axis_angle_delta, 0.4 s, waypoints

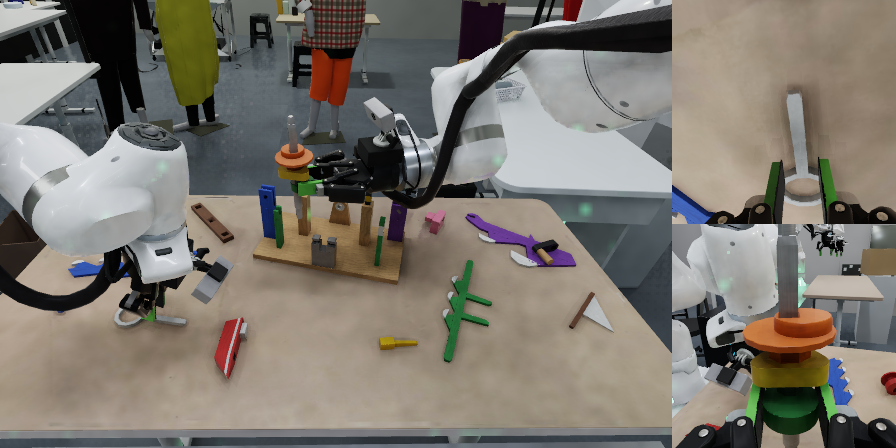R 467 45 232, -27 96 0, 96 27 3, 40. L 363 306 37, 5 25 -97, -98 18 0, 28. Camera -75 5 557, 79 -3 -61, -2 -100 2

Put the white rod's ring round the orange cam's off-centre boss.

right position: 0.0 0.0 0.0; gripper: 0.0
left position: 0.1 0.7 -2.2; rotation: 0.30 -0.86 0.40 0.1; gripper: 2.8
